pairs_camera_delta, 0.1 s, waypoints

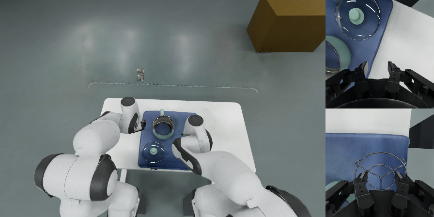R 155 230 1049, 2 54 84, -3 84 -54, 56. L -168 140 1111, 1 54 84, -95 26 -16, 44. Camera 1181, 0 -54 -84

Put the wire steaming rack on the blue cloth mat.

R: position x=+9 y=+48 z=+56 rotation rx=+0.3 ry=-0.3 rz=+0.4 grip=-40 | L: position x=+47 y=-23 z=+15 rotation rx=+0.0 ry=+3.5 rz=+5.3 grip=-11
